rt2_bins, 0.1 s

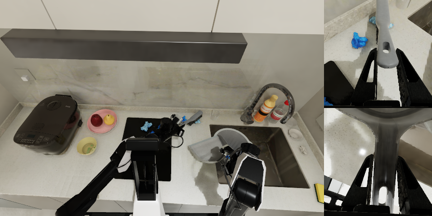R 223 -387 139, 30 13 -94, 37 -93 -1, 26. L 486 -180 138, 67 -65 -37, -70 -72 -1, 21. Camera -80 -65 989, 63 1 -77, 1 -100 0

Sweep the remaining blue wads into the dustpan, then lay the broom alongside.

0 128 128 128 128 128 128 255 122 134 128 128 128 128 255
